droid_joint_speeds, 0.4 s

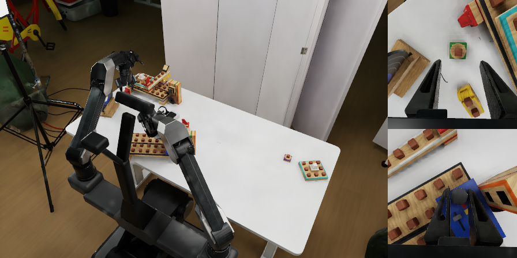R joints 63 139 -111 45 -35 60, 301 58 81, 66 -3 -75, -4 -100 0, 21. L joints 13 147 -135 66 14 -45, 469 478 79, 18 29 -94, 86 -52 1, 54. Camera -457 -517 1042, 61 38 -69, 53 -85 0

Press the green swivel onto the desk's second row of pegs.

[0.01, -0.01, -0.01, 0.02, 0.00, 0.01, 0.60, 0.04, -0.04, 0.59, -0.59, -0.03, 0.10, 0.58]
